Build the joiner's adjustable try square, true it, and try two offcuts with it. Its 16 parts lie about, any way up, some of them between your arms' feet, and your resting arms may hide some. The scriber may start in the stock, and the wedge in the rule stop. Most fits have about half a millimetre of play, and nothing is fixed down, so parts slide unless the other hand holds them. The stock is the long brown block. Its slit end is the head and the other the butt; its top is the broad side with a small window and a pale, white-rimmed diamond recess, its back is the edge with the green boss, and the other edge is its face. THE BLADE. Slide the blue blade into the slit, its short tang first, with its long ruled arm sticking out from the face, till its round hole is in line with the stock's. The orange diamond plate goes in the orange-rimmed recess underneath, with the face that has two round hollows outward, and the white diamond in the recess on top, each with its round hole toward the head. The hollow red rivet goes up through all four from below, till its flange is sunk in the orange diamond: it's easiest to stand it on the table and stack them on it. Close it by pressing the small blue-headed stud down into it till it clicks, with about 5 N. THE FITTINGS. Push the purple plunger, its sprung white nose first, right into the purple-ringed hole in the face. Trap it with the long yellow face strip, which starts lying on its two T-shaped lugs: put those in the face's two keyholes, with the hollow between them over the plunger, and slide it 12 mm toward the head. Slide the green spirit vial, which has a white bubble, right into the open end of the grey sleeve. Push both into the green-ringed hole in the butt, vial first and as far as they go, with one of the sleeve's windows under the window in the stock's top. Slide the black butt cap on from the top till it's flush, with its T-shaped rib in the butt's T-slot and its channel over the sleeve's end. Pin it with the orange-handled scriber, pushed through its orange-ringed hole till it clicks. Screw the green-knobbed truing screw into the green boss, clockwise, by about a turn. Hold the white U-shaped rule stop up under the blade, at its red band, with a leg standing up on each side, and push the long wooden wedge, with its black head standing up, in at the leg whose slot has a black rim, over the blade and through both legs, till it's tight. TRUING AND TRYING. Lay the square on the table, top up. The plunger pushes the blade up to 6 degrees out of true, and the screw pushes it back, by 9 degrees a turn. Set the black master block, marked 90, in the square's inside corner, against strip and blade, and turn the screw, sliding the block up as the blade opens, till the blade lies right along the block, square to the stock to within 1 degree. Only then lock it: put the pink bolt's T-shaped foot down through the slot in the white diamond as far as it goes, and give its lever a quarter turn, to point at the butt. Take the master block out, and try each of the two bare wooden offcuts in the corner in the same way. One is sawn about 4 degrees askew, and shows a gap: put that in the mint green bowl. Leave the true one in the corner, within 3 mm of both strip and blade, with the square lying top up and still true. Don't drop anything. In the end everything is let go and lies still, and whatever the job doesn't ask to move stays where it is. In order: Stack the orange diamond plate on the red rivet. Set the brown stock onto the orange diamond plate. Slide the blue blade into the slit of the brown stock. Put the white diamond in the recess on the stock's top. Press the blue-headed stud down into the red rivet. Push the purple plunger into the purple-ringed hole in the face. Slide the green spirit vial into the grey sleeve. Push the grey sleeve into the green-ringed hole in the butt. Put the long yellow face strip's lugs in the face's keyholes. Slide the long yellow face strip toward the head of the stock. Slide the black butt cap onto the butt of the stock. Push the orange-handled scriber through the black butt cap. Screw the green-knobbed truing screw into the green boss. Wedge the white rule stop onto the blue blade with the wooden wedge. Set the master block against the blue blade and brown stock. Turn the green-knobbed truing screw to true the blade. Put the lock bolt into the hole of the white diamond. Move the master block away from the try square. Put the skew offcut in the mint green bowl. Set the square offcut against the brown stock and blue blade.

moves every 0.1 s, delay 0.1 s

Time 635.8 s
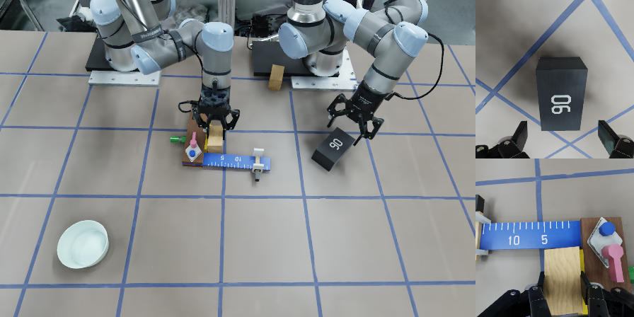C560 R490691380498594467400500506045 L583679373476594475573500431088

R500498501
R500497501
R500497501
R500497500
R501497500
R501498500
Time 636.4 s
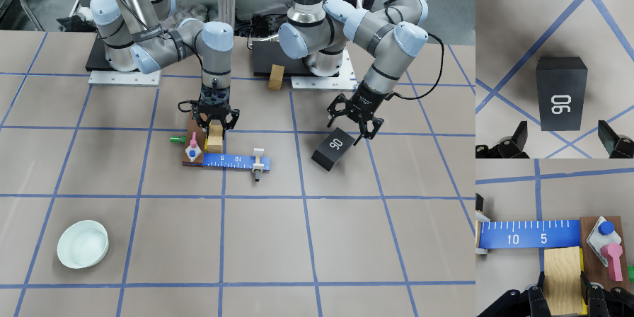C560 R490691380498594467400500506045 L583679373476594475573500431088

R501498500
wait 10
R499501499
R498501498
R498502498
R497502498
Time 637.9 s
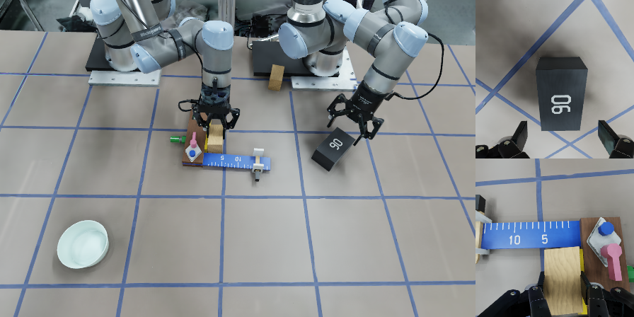C560 R490690380498594467400500506045 L583679373476594475573500431088

R497503498
R497503499
R498503499
R499502500
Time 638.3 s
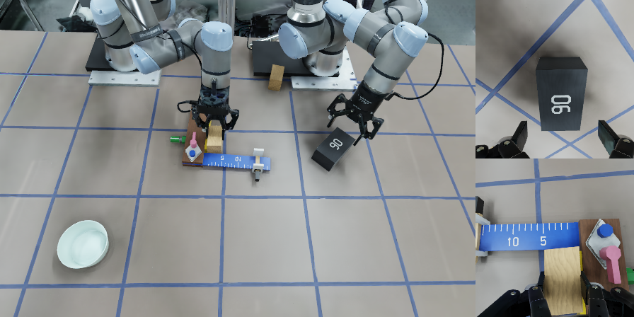C560 R489691379498594467400500506045 L583679373476594475573500431088

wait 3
R503484503
R506467506
R507449507
R508436506
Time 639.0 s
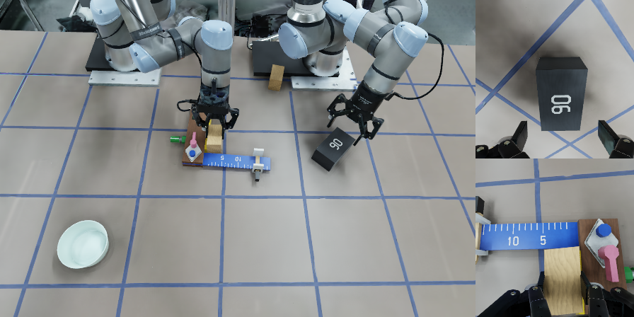C560 R489688380498594467400500506045 L583679373476594475573500431088

R505447505
R503462503
R502477502
R501487501
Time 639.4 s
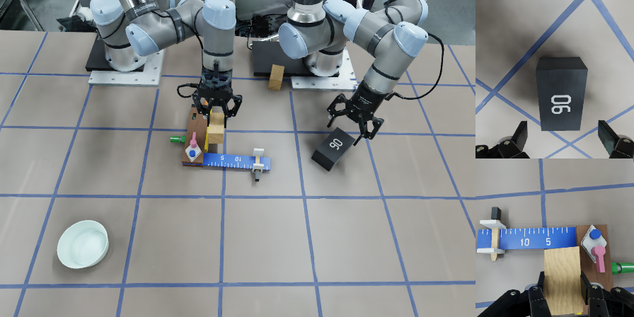C560 R491676381498594467400500506045 L583679373476594475573500431088

R501493500
R501495500
R501497499
hold
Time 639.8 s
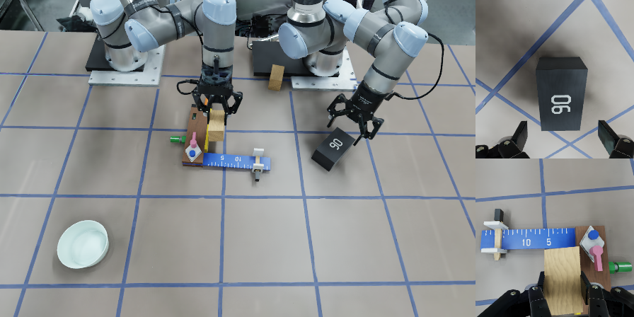C560 R491674381498594467400500506045 L583679373476594475573500431088

hold
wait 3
R496500489500503500490
R485499457500511500490
R463498412500524500490
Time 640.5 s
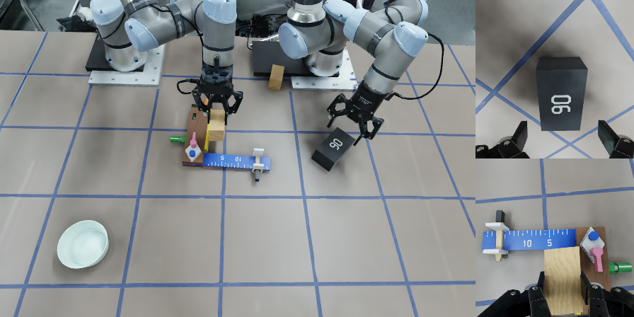C560 R491673380498594467400500508045 L583679373476594475573500431088

R432497364501538500490
R437498380501533500490
R449499410501525500490
R422501392501531500490
